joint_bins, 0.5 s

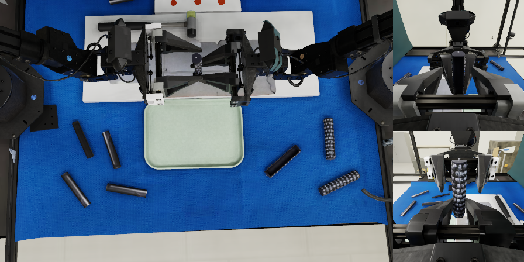R joints -1 9 51 -2 -59 2, -1 -4 173, -2 100 -2, 100 2 -1, 18. L joints 1 3 50 2 -52 -2, 1 6 206, 0 -100 -2, -100 0 1, 51. Camera -268 10 925, 19 -1 -98, -4 -100 0

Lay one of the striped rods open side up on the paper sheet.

129 128 128 129 128 127 20 128 128 128 129 128 128 203
